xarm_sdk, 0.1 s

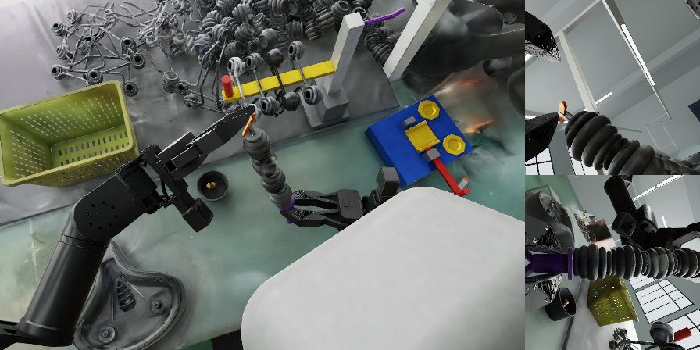R 285 -37 130, 34 94 3, 86 -30 -41, 23. L 405 2 382, 11 -90 42, 56 -30 -78, 65. Camera 152 58 894, 27 -9 -96, -30 -95 0
right.set_servo_cartesian([285.1, -37.4, 129.7, -85.6, -65.5, -24.1])
right.set_gripper_position(216)
left.set_servo_cartesian([405.0, 2.0, 382.4, -61.6, 27.9, -158.8])
left.set_gripper_position(595)

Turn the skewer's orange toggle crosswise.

right.set_servo_cartesian([285.2, -37.5, 129.7, -85.5, -65.5, -24.3])
right.set_gripper_position(0)
left.set_servo_cartesian([408.2, 10.2, 386.8, -61.6, 28.1, -158.7])
left.set_gripper_position(603)
